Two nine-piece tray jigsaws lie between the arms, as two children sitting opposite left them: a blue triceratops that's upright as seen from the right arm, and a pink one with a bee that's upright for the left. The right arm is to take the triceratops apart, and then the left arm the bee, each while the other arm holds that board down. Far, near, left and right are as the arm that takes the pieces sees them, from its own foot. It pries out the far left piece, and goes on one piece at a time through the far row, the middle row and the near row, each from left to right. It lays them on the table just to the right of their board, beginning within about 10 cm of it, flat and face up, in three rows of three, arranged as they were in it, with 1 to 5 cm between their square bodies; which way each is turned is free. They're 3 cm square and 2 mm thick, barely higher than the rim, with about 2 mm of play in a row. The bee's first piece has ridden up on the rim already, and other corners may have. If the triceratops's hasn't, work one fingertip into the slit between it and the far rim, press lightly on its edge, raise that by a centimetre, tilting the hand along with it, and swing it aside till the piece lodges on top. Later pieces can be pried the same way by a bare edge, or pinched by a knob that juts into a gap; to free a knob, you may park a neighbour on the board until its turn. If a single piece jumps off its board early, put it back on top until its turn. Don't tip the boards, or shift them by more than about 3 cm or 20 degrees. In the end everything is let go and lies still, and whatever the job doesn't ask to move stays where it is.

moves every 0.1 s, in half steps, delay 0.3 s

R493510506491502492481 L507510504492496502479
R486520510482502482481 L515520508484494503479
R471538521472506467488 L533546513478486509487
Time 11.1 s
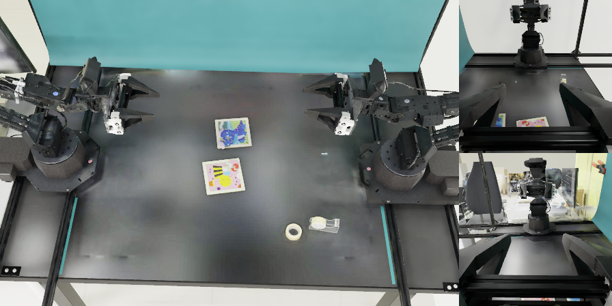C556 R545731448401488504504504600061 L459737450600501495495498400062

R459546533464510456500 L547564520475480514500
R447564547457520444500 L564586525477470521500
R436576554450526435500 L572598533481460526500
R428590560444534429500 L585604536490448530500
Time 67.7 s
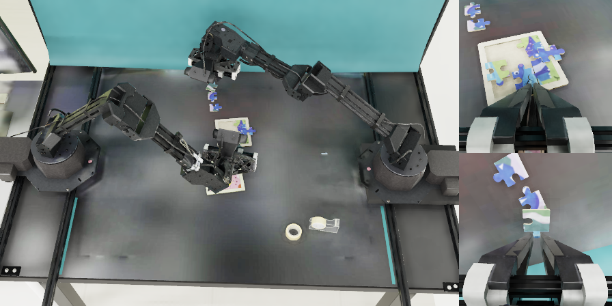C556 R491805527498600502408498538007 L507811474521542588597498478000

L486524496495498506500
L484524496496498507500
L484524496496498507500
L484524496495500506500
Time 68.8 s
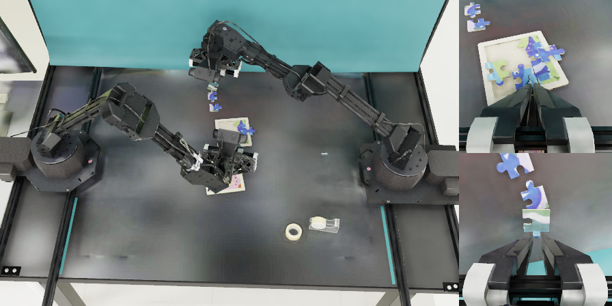C556 R492806529497600502404497528007 L507811474521542588597498478000

L484522496498500507500
L486524494495500506500
L486524494495500506500
L486524496496500507500
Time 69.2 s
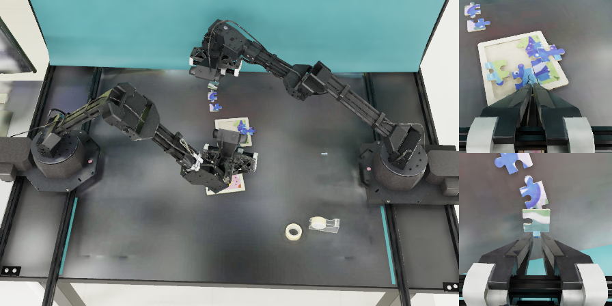C556 R492806530496600502404496528007 L507811474521542588597498478000

R499496498 L486524496496500507500
L486524496496500507500
R498492501 L484522496495498506500
R499486502 L486522496497500505500
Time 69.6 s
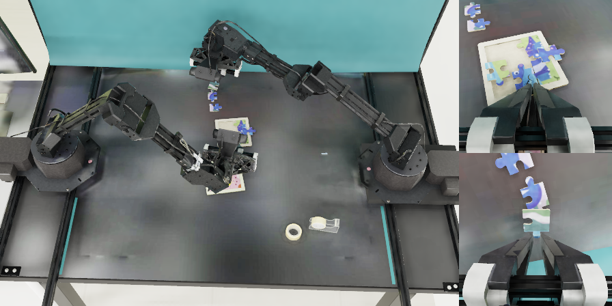C556 R492806529497600502404497528007 L507811474521542588597498478000

R499484502 L484524496498500507500
R498492501 L484522496496500507500
L486522496496500507500
L486524496496500507500
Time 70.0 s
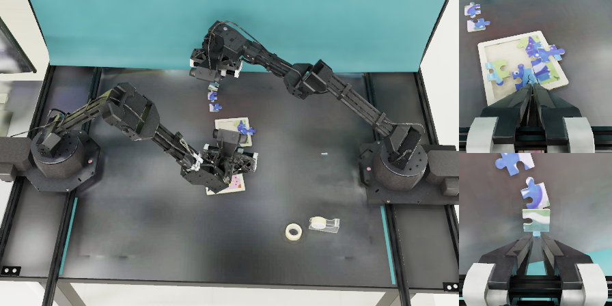C556 R492807529497600502404497528007 L507811474521542588597498478000

L486524496495498506500
R500504500 L484524496496498507500
R501504502 L484524496496498507500
R502504499 L484522496498500507500
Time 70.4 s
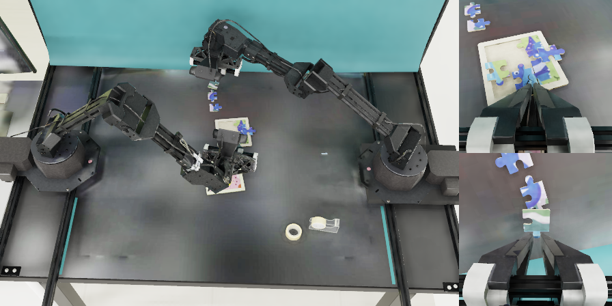C556 R492806530496600502404496528007 L507811474521542588597498478000

R502504499 L484524494495500506500
L484524496496498507500
L486524496496500507500
R500494500 L484522496498500507500
R498494499 L484524496496498507500
R498494501 L484522496495498506500
R498496501 L484526494496500507500
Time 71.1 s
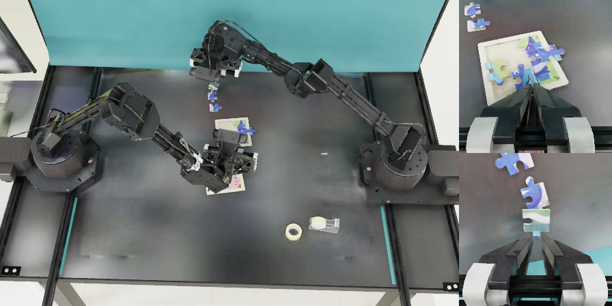C556 R492807529497600502404496528007 L507811474521542588597498478000

L484524496496500507500
R500506500 L484524496496500507500
R502508499 L486522496495498506500
R500506500 L486524496495498506500
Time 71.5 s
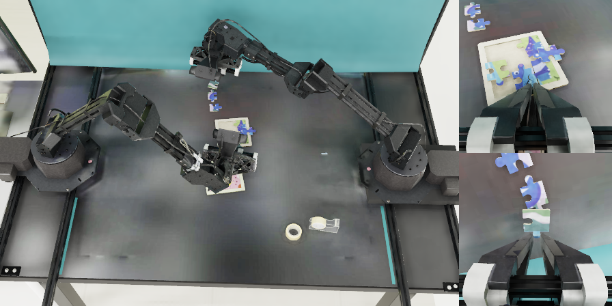C556 R492805530496600503404496528007 L507811474521542588597498478000

R502508499 L486522496497500505500
R502504499 L484524496496500507500
R502506499 L484522496496500507500
R501506498 L484524496496500507500
L486524496495498506500
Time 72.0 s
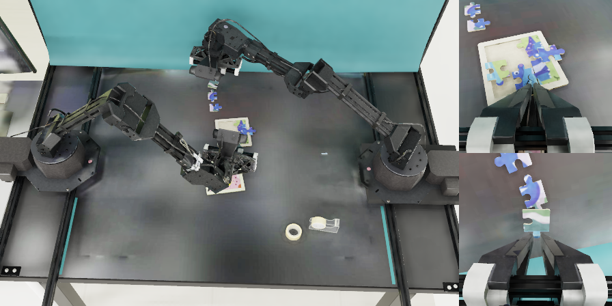C556 R491805530496600503404495528007 L507811474521542588597498478000

L486524496495498506500
L484524496498500507500
L484524496498500507500
R501494502 L484522496496500507500
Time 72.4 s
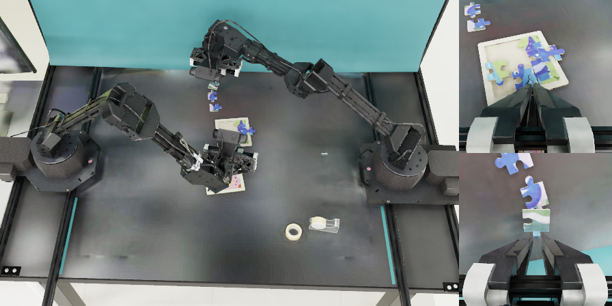C556 R492806530497600502404496528007 L507811474521542588597498478000

R498494501 L484522496496500507500
R498492501 L486524496496500507500
R494498516506482507494 L486524496495498506500
R491500534514466513494 L484524496496498507500
R490508545517458514494 L484522496498500507500
R494514552518458511494 L484522496498500507500
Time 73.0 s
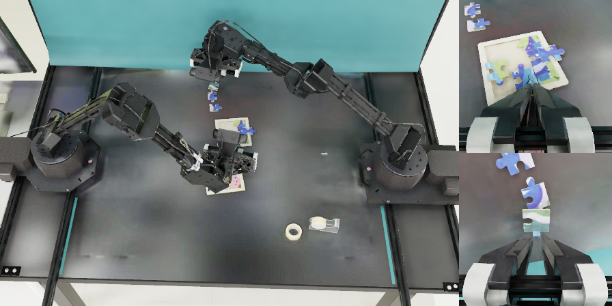C556 R492807530497600502404496527007 L507811474521542588597498478000

R500526542512470505494 L484524496496500507500
R503528530507482502494 L486524494495500506500
R502526514502494499494 L484524496496498507500
R502532506 L486524496496500507500
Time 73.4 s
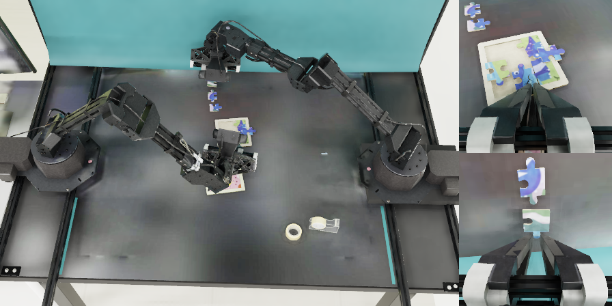C556 R489808535487599509401487501007 L507811474521542588597498478000

R503530503 L484524496495500506500
R503528503 L484524496496498507500
R504528501 L486524496496500507500
R507526502 L484522496498500507500
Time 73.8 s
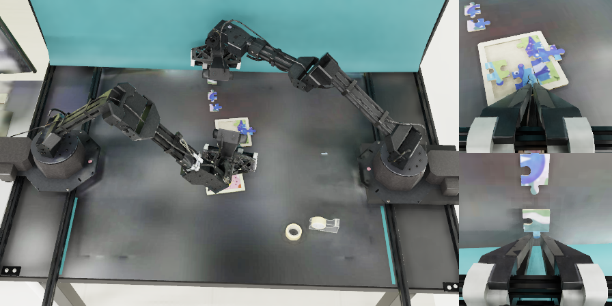C556 R489809538485598511401486495007 L507811474521542588597498478000

R505524503 L484524496496498507500
R504522501 L484522496496500507500
R507522502 L484522496498500507500
R503510503 L484524496496498507500
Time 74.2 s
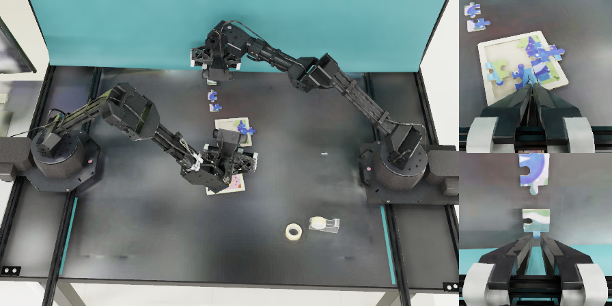C556 R489809538485598511401486495007 L507811474521542588597498478000

R503504503 L486522496495500506500
R503504503 L484522496498500507500
L484524496496500507500
L486522496495500506500
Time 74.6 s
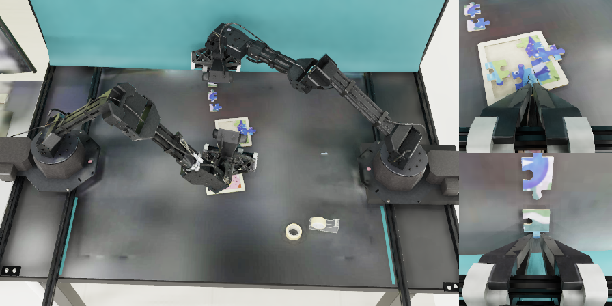C556 R489812538486599510401487495007 L507811474521542588597498478000

L486524496495498506500
L486524496496500507500
R500502500 L484524496496500507500
R501506498 L484522496495498506500
R501506498500500500514 L484524496496498507500
R501502498499500498508 L484524496496500507500
R501496498500500500505 L484524496495500506500
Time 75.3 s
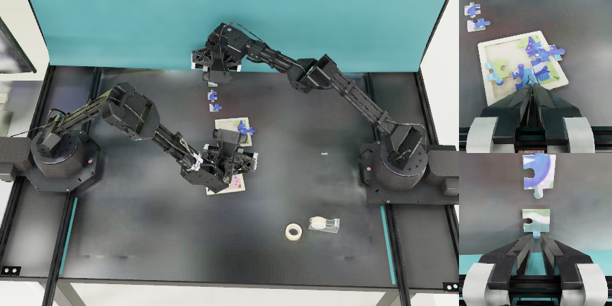C556 R489812538486599510401487495007 L507811474521542588597498478000

L484524496496498507500
L486524496496500507500
R499496498 L486522496497500505500
R496478501501500502500 L484522496495498506500
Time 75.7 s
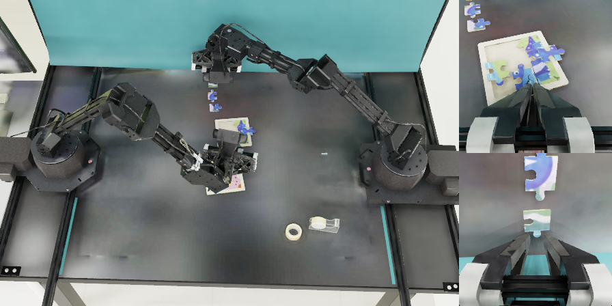C556 R489813538487599510401487495015 L507811474521542588597498478000

R493460504504500505500 L484522496496500507500
R493456496498530507485 L484524496496500507500
R493454490490560509485 L486524496495498506500
R497456470485584504508 L486524496496500507500
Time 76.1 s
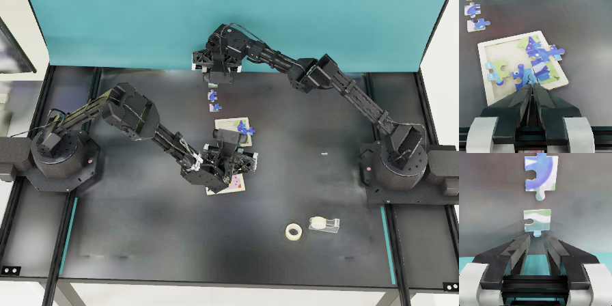C556 R490813538487599510401487495015 L507811474521542588597498478000

R500458456482594501512 L484522496498500507500
R501464433479602493510 L484524496496498507500
R501462418480608487500 L484524494496500507500
R504464407485612490500 L484524496496498507500
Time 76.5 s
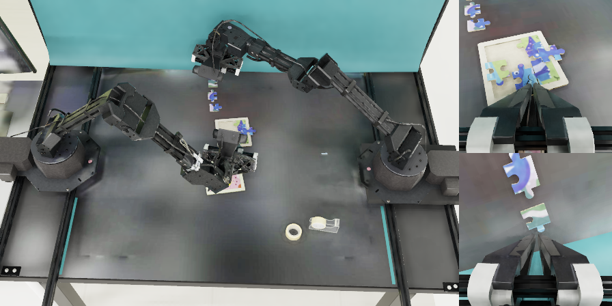C556 R491810536490599508407488536006 L507811474521542588597498478000

R512478403490616493500 L484524496496498507500
R517482399498618499500 L484522496498500507500
R519480394501620502500 L484524496495500506500
R522488396503620503500 L484524496496498507500
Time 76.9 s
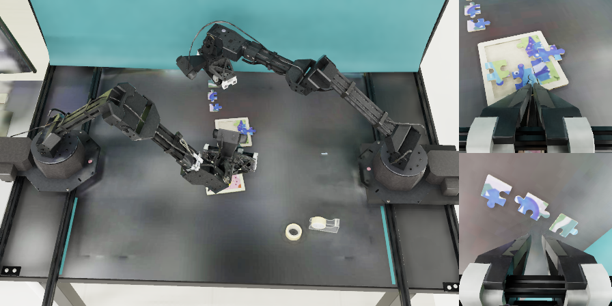C556 R494807522502600500454501589012 L507811474521542588597498478000

R522490396501618504500 L486524496496500507500
R520496405501614504500 L484522496498500507500
R520496411501612504500 L484522496495498506500
R518500424502608501500 L484522496496500507500
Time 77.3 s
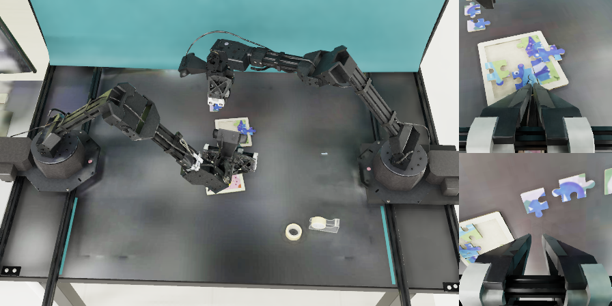C556 R498805507504600499522501598012 L507811474521542588597498478000

R515502431502602501500 L484524496496500507500
R512504449501594502500 L484524496496498507500
R508504464501586502500 L486524496495498506500
R508512477501552502500 L484522496498500507500
